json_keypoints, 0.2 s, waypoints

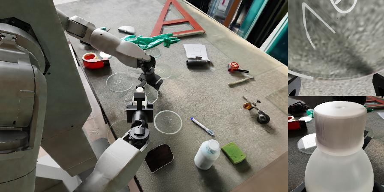R 335 -89 191, 44 86 -28, 89 -46 -1, 58. L 521 124 15, 21 10 -97, -41 91 1, 89. Camera 118 -528 804, 31 57 -76, 88 -47 0
{"right": {"points": [282.0, -192.1, 224.7, 299.9, -71.6, 191.9, 369.2, -107.3, 191.1]}, "left": {"points": [495.1, 111.4, 131.2, 498.4, 173.8, 15.1, 542.6, 74.0, 14.0]}}

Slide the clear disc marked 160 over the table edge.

{"right": {"points": [299.1, -264.5, 226.4, 335.1, -152.1, 194.6, 376.2, -175.0, 195.0]}, "left": {"points": [463.4, 92.3, 132.8, 474.4, 153.8, 16.7, 504.2, 48.8, 15.2]}}
